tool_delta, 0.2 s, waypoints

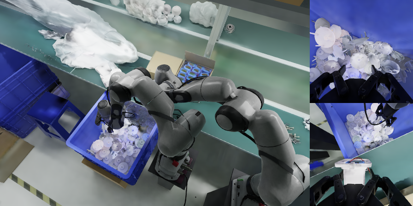R 24 1099 652, -7 100 -5, -62 0 79, 80. L -329 1353 593, 0 100 0, 7 0 100, 88. Camera 1528, 0 86 51, 100 0 0

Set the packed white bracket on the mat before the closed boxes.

R500500486500500500499 L500500500500500500499
